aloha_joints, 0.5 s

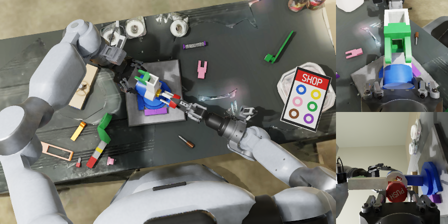R joints -59 62 -20 51 100 -18 -62, 371 -63 121, 61 80 -1, -2 0 -100, 44. L joints 8 -71 51 -45 -5 -21 69, 442 25 122, -35 -45 -82, -80 61 0, 64. Camera 118 1 1500, 16 -3 -99, -18 -98 0
[0.132, -1.235, 0.894, -0.791, -0.096, -0.368, 1.205, 0.71, -1.029, 1.081, -0.343, 0.894, 1.743, -0.318, -1.075, 0.49]

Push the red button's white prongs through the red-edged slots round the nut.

[0.131, -1.235, 0.894, -0.791, -0.096, -0.368, 1.205, 0.25, -1.000, 1.109, -0.350, 0.864, 1.738, -0.330, -1.074, 0.00]
